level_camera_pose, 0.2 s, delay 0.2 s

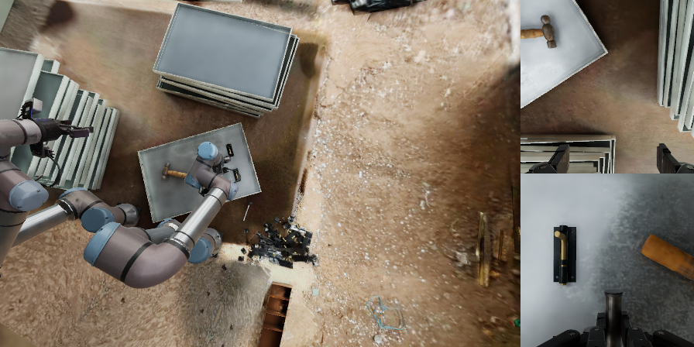R -215 1156 210, 0 100 1, -96 0 -28, 18. L -693 801 296, 13 89 43, -96 0 29, 88. Camera 1211, 0 99 13, 100 0 0
R446789302500600501404500472018 L327700324513589543404500529088

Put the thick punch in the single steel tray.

R446790302500600501404500472000
